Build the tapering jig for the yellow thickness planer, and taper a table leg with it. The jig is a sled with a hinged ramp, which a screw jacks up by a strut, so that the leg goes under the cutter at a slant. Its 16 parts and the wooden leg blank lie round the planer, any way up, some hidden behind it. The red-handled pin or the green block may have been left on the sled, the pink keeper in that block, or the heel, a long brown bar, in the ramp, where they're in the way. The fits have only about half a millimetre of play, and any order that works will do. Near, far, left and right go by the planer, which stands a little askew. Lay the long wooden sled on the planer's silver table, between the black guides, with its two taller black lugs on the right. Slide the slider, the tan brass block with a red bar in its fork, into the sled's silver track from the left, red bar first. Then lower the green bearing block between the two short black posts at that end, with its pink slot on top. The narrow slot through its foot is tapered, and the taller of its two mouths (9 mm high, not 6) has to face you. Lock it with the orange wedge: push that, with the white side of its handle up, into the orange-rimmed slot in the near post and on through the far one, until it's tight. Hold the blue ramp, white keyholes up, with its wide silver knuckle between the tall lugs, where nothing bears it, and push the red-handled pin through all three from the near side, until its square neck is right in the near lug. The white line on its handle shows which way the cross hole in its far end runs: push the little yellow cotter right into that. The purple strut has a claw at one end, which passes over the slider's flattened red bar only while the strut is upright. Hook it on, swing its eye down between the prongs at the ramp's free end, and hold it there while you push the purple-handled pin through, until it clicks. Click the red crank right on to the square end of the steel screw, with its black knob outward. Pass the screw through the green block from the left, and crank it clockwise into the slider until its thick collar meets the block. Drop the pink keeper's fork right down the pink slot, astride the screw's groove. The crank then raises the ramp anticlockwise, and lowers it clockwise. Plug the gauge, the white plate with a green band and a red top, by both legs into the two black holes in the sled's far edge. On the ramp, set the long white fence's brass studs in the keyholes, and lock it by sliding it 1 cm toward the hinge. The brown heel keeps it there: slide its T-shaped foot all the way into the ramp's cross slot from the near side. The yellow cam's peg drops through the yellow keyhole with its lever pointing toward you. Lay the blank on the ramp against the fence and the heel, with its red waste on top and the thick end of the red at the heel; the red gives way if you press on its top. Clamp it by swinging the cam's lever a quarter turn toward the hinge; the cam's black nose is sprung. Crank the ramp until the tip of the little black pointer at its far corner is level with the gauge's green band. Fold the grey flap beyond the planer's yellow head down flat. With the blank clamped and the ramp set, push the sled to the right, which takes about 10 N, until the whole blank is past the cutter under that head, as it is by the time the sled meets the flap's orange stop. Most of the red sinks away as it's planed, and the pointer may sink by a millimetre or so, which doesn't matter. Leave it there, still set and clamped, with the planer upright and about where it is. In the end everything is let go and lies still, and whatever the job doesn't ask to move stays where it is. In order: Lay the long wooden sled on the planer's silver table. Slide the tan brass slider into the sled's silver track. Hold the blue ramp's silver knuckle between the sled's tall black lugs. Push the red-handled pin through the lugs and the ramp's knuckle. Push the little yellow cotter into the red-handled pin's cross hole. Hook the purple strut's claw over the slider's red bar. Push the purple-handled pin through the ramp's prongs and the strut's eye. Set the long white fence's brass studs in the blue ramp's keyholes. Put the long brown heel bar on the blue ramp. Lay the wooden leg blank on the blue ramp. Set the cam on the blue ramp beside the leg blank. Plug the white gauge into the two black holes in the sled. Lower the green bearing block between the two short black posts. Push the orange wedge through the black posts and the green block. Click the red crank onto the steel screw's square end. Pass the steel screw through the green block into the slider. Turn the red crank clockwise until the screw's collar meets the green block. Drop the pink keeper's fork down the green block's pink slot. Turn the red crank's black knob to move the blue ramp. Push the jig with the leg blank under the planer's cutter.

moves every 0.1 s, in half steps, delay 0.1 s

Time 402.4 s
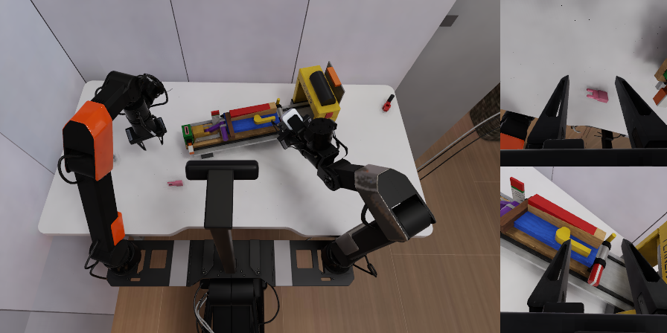C562 R529674387455525586580468551051 L431701375499600498591501542047

R575462489496522508500 L426514510500484500500
R553464492500516507500 L445510509501486502500
R555480491501516509500 L447514508500486500500
R568500492496520512500 L439518511500486500500
